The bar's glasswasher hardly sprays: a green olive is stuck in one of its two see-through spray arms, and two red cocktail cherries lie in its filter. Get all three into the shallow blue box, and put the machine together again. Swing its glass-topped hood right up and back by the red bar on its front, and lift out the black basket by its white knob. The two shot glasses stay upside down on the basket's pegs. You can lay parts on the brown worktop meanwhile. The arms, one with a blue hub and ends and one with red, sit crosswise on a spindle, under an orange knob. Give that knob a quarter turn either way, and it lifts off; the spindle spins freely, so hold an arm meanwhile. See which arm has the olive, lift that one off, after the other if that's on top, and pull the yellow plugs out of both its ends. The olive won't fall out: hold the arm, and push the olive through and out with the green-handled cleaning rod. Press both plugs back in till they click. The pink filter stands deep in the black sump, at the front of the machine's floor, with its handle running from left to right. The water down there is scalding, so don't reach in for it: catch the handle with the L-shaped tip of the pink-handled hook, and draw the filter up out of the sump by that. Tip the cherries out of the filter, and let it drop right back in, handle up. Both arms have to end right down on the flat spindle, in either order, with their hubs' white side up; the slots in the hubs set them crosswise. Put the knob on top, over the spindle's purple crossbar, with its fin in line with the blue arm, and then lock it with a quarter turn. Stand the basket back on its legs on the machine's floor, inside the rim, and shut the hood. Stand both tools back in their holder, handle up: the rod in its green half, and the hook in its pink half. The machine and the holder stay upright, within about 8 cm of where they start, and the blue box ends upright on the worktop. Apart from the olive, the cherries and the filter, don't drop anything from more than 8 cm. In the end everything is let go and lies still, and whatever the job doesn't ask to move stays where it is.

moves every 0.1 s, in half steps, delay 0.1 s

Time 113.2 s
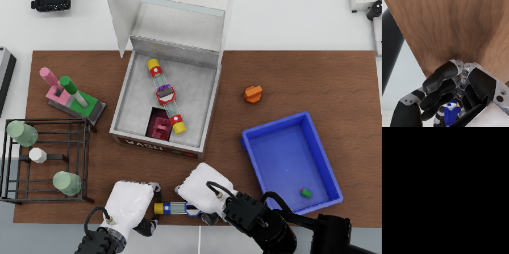C575 R493730269462585465431499572036e582682234 L475731269557582495511499599029e407674196

L500500500500500500505
hold
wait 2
L498472504500502500500
L495444507500504500500
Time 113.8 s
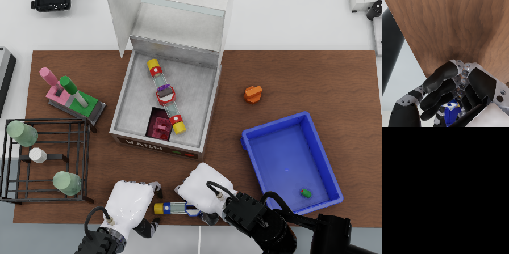C575 R493730269462585465431499572036e582682234 L475731269558582494511500599039e406674197

L496432522504512502500
L501434532504520504500
L500456528504514502500
L505460534506518501506e497504530
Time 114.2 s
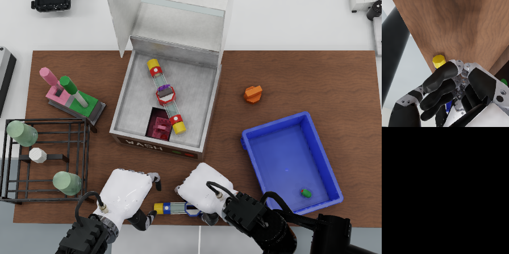C575 R493730269462585465431499572036e582682234 L475719273556582490519499598039e403673202

L508454541504526504506e498504548
L512454541506522501500
L510452545508524501505
L507450552506528503505
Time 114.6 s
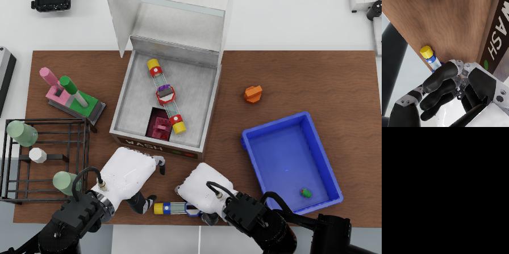C575 R493730269462585465431499572036e582682234 L477711279554583483535497594042e402673211

L502458550507522505500
R486498499 L503458552508522503505
R474494500 L505454556506526503505
R472492498500498500490 L501460554507520505500
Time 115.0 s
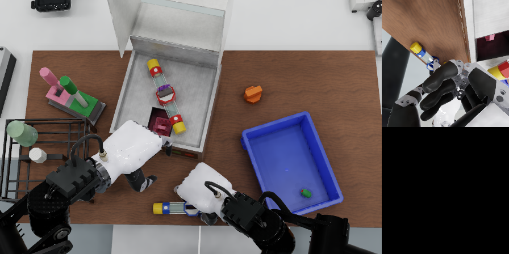C575 R492730269462586465431500573036e581682235 L478702288549584475552496586044e400670225

R466492499 L503460556508520505506
R460490502500496504490 L503458560507526505505e489442581
R462490501 L501460558507522505500e488440573
R464490505502494502490 L496458569511520507506
